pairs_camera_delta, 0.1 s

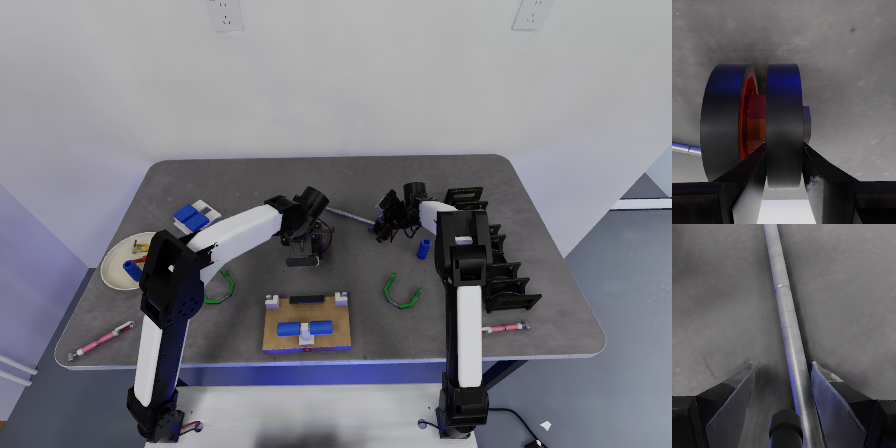R 122 4 1044, -59 16 79, 55 -64 54, 40. L -91 36 905, -2 21 98, -100 4 -3, 24. Camera 815, 0 -64 -76

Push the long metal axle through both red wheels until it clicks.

R: position x=-4 y=+5 z=-4 rotation rx=-0.3 ry=+0.0 rz=+0.2 grip=+1 | L: rotation rx=-0.1 ry=-0.1 rz=+0.0 grip=-24
